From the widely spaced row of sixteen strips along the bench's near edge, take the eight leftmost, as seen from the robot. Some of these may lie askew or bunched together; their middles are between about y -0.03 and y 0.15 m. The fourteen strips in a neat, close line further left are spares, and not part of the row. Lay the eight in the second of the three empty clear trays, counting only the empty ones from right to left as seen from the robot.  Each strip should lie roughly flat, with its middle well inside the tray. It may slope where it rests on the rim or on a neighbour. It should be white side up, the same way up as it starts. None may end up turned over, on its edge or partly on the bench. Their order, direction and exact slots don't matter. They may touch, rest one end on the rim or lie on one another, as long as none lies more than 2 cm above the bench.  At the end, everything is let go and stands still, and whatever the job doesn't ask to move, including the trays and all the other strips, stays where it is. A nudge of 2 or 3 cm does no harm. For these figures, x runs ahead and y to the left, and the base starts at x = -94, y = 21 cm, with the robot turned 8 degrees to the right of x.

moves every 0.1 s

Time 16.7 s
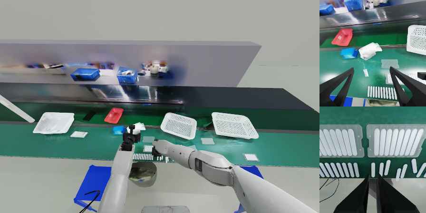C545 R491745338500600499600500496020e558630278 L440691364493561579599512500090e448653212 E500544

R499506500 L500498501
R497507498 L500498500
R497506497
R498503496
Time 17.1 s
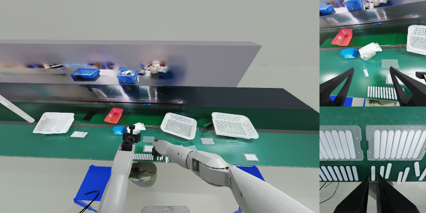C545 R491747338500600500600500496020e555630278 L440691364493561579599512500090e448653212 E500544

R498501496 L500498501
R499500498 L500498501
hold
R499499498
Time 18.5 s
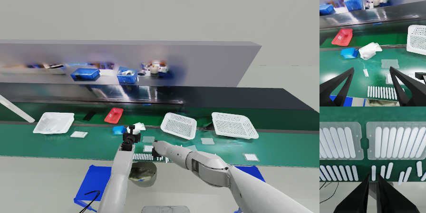C545 R491748338500600499600500496020e554630277 L440691364493561579599512500090e448653212 E500544

R500505498
R500505498
R501505500
R501504501
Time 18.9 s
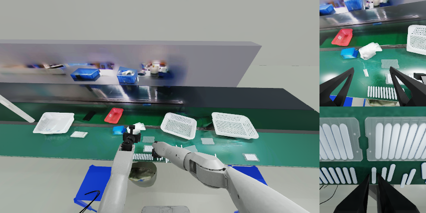C545 R491751337500600499600500496020e551631276 L440691364493561579599512500090e448653212 E500544

R500502500500501499492
R500500500500500499492
R501500500500500500491
R503499500 L500498500
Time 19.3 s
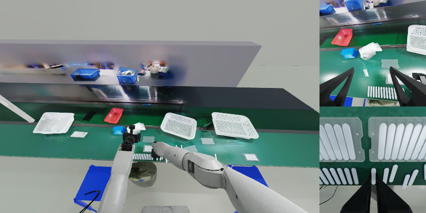C545 R490751337500600499600500496010e549630276 L440691364493561579599512500090e448653212 E500544

R504499500
R503498500
R503490500
R503482500
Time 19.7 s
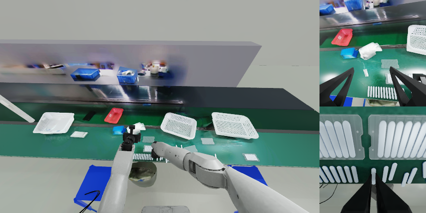C545 R489749336500600499600500497009e553630276 L440691364493561579599512500090e448653212 E500544

R514471504500500500500 L499498500
R527464510501498500500e552498505
R539469516501497500500e553496504
R546480517501498500500 L500498500
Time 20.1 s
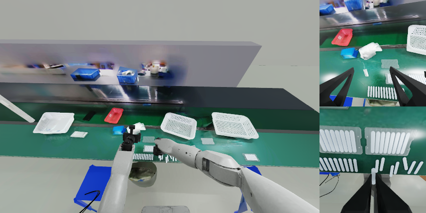C545 R494739338498600499600502500009e567630278 L440691364493561579599512500090e448653212 E500544

R545488511500497498500
R541491510500496499500 L500498500
R538493512501496500500 L500498500
R536493514501496500500
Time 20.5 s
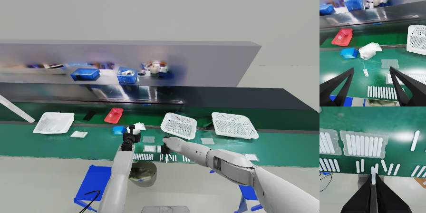C545 R512737341500600498600500506009e581628279 L440691364493561579599512500090e448653212 E500544

R538494514501496500500
R541495514501496500500 L500498500
R541495514501496499500e527483508
R542494514501496499500e525482509
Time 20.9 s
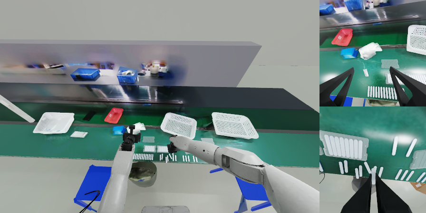C545 R527738343501600498599500512009e590624280 L440691364493561579599512500090e448653212 E500544

R539492516501496500500 L500498500
R538491517501496500500 L500498500
R540493516501496499500
R540495513501496500500
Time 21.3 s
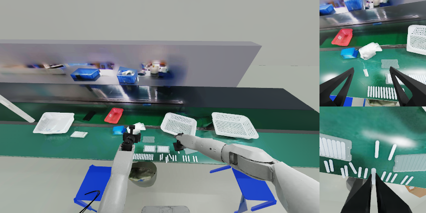C545 R540737348500600499598501519009e598620282 L440691364493561579599512500090e448653212 E500544

R540495512501497500500
R540495513501498499500 L500498500
R537496514501498499500 L500498500
R529496512
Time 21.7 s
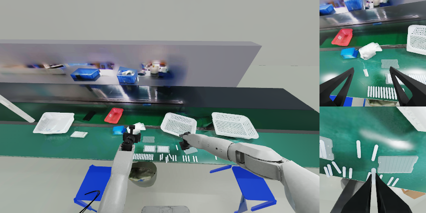C545 R552738350500600499597500523009e604617282 L440691364493561579599512500090e448653212 E500544

R516495508e505498498
R510500506e499502497
R508505505500500500500
R509509501
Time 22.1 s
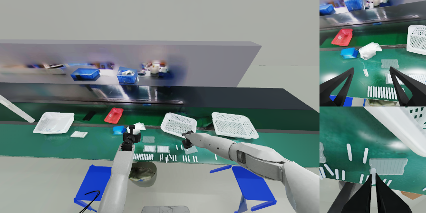C545 R559739354501600500597499523009e604617281 L440691364493561579599512500090e448653212 E500544

R504507499
R499505500
R497504502
R497505501
